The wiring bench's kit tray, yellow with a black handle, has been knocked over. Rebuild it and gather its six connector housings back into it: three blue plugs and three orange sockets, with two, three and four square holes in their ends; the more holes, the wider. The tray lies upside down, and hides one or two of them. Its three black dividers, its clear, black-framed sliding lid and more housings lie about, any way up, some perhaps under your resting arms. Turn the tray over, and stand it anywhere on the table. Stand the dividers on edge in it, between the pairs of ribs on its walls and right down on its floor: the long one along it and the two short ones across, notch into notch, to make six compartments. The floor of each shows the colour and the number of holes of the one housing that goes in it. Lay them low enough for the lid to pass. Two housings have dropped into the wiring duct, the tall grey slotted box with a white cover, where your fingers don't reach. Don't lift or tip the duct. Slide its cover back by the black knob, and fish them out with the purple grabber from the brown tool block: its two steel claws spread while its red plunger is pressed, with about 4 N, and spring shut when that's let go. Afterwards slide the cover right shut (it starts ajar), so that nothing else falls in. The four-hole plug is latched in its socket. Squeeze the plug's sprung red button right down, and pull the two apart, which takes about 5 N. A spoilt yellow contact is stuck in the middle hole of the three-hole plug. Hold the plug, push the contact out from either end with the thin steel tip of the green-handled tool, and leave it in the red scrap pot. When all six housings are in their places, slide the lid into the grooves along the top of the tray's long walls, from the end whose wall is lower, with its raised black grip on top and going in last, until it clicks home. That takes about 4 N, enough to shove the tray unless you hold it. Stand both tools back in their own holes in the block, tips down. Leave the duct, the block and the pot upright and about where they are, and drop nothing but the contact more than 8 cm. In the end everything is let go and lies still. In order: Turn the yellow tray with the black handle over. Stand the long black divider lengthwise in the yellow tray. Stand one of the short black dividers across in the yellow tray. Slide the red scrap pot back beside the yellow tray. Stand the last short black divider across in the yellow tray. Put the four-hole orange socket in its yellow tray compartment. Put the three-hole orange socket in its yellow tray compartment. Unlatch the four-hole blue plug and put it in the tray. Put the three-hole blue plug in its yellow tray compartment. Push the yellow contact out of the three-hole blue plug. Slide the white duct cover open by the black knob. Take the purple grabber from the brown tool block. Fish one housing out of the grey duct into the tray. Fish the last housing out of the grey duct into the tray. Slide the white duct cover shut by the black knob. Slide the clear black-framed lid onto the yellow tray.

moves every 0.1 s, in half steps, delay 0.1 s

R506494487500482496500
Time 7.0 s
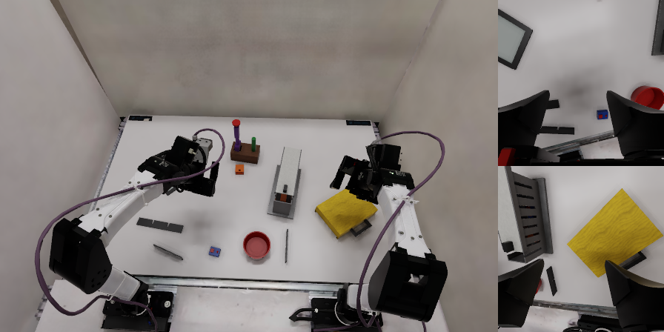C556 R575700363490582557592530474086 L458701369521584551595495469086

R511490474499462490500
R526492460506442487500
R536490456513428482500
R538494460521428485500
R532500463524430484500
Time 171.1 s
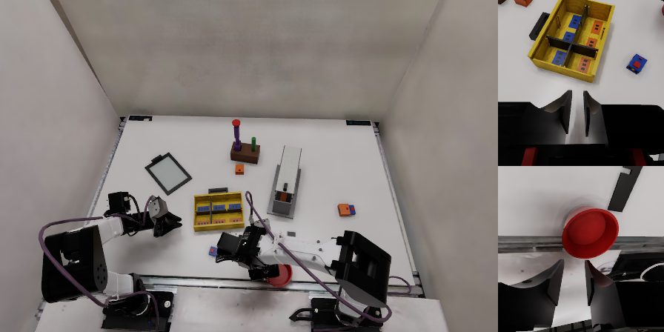C556 R512724305520596521597478507027 L441724351588534534537500407018

R480520521512502503500
R483520520511502502500
R486520520512502500500
R488518516509502501500
R491512511507502500500
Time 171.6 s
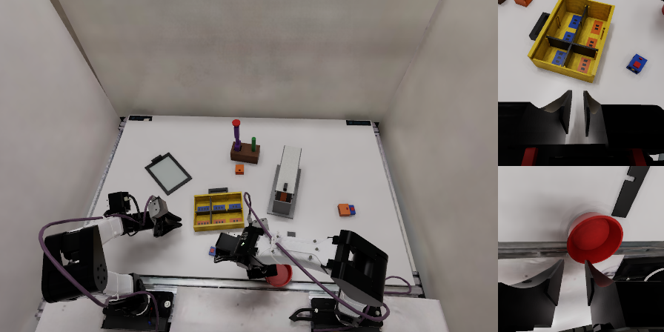C556 R511725307520595524597478506027 L441724351588534534537500407018

R496506507
R498500503
hold
hold
hold
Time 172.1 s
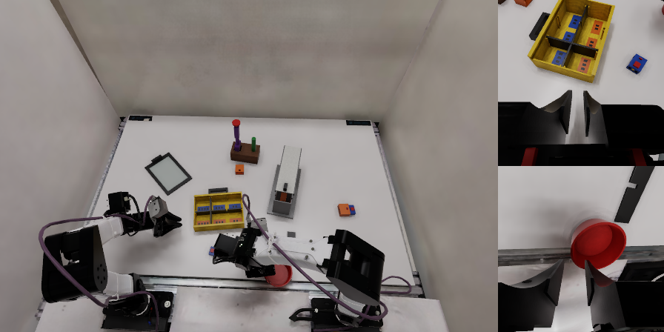C556 R510727308520594527598478505027 L441724351588534534537500407018

R498510503
R495520509
R494522510500502500500
R496524511
R499520509
R502520508
R502514508
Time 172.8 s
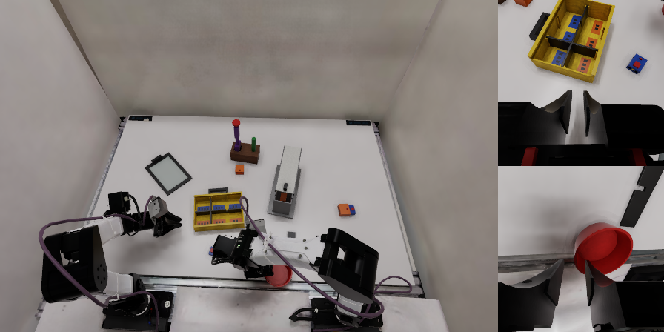C556 R509731309520594527597478505027 L441724351588534534537500407018

R505514508
R505514508
R510518506499500497500
R509514505
R506510506
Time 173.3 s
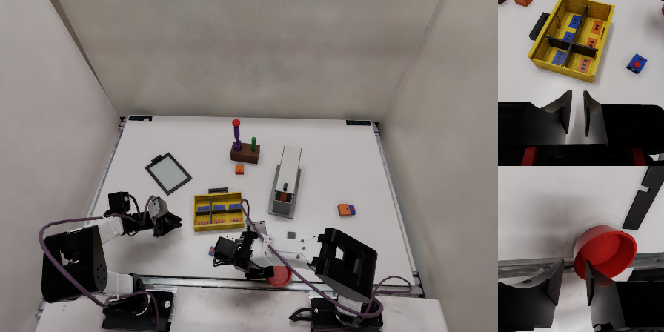C556 R509733309520594527597478505027 L441724351588534534537500407018

R505506508
R505502508
R506502506
R506502506
R505500503
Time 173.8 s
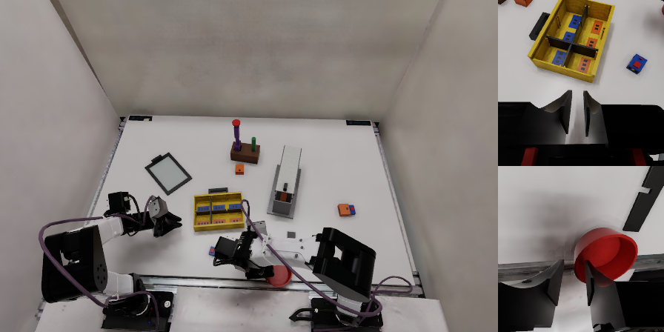C556 R510734309521594527597477504027 L441724351588534534537500407018

hold
hold
R500500500500500500472
R500500500500500500472
R500500500500500500482
